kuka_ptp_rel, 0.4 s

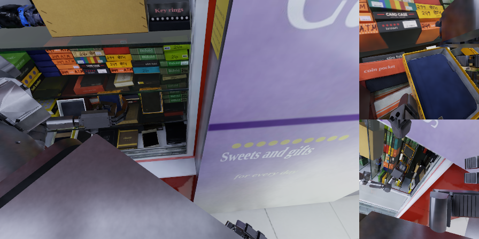R joints -128 101 -138 118 145 68 124, 231 -60 181, 25 96 14, 13 -18 98, 122, tips -60 -29 152, -102 -168 146, -77 -187 143, -6 -90 63. L joints -96 -11 -6 72 133 -74 88, 350 664 294, 68 73 -8, 72 -65 23, 93, tips -58 64 140, -88 181 129, -53 184 130, -11 105 33. Torso joints 235. Base. Head 34 49. Camera 49 36 879, 54 37 -75, 57 -82 0

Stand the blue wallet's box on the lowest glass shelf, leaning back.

R: GRIP(123.9)
L: PTP_REL {A1 -0.02, A2 -0.92, A3 -0.38, A4 -1.40, A5 0.22, A6 -0.27, A7 -0.13}
L: GRIP(84.5)
